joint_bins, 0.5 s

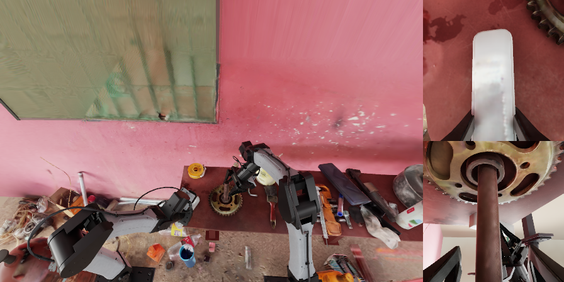R joints 20 123 100 -70 -39 89, 341 -70 107, -25 59 -77, -93 -36 3, 60. L joints -41 87 31 1 -8 -11, 268 111 24, 53 -27 -81, -45 -89 0, 30. Camera -99 -27 870, 69 5 -72, 6 -100 -1

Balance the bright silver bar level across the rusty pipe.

107 115 130 107 118 119 156 127 96 135 127 125 127 42
